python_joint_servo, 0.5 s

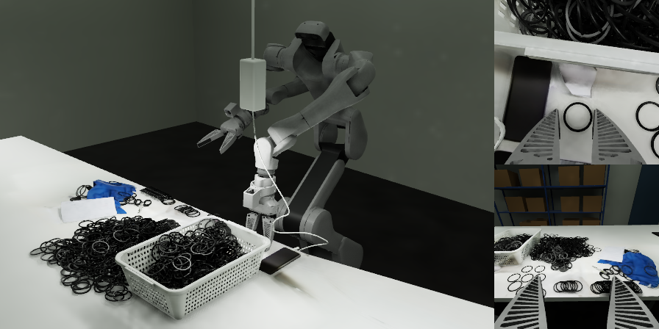R joints -128 3 8 -164 6 -18 5, 335 -260 217, 92 0 -38, -1 -100 -2, 119. L joints -46 35 130 -85 -158 24 45, 551 185 23, 16 2 -99, 13 -99 0, 62. Camera 1743 1194 879, -70 -62 -34, -66 75 0
right.servo_j([-2.238, 0.055, 0.138, -2.855, 0.109, -0.310, 0.089])
right.gripper.move(0.119)
left.servo_j([-0.808, 0.616, 2.262, -1.477, -2.761, 0.418, 0.788])
left.gripper.move(0.062)

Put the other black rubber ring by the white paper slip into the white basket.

left.servo_j([-0.795, 0.613, 2.262, -1.472, -2.755, 0.413, 0.773])
left.gripper.move(0.057)
